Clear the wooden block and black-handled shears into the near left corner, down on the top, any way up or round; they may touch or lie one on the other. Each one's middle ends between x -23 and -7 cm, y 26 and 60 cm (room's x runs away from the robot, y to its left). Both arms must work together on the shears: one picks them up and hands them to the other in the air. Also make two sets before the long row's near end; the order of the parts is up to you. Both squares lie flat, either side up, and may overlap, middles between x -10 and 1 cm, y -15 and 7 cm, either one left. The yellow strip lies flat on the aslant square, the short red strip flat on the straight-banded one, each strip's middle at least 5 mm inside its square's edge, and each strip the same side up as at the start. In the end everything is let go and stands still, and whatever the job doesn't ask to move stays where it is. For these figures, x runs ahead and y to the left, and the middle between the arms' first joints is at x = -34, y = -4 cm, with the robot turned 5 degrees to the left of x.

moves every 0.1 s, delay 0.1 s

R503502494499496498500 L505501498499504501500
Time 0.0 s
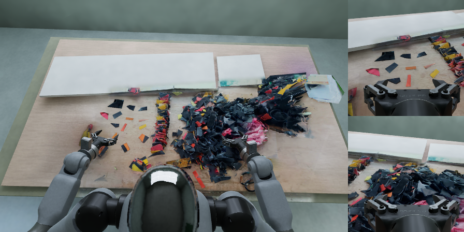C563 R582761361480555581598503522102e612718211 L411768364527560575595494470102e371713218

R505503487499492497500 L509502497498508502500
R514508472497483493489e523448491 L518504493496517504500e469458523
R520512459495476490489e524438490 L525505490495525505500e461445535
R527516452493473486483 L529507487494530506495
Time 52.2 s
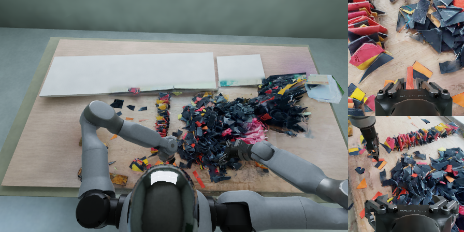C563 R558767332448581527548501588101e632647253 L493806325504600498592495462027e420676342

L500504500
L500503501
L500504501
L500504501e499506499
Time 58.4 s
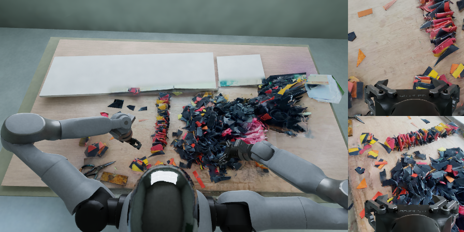C563 R558767332448581527548501588101e632647253 L440778343504600498592496461101e376647310

hold
hold
hold
hold
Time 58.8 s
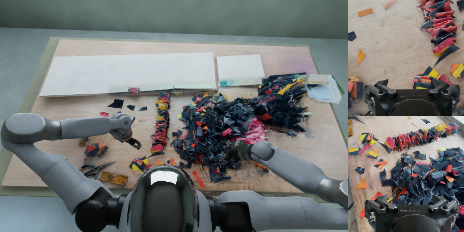C563 R558767332448581527548501588101e632647253 L440778343504600498592496461101e376647310

hold
hold
hold
hold
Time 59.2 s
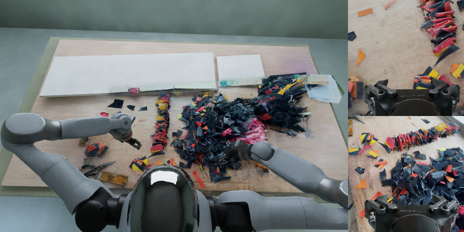C563 R558767332448581527548501588101e632647253 L440778343504600498592496461101e376647310

done
